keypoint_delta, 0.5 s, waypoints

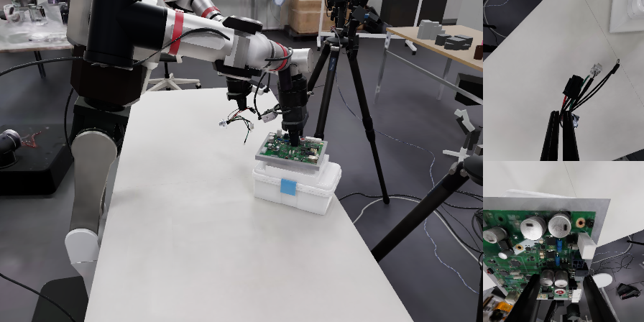R 177 557 1079, 16 99 -4, 32 -1 95, 61. L 2 566 1346, 15 99 0, -45 7 -89, 3. Camera 749, 0 51 86, 100 0 0

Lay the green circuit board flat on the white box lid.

R503509505507501521494501482 L504498500517497501514496492
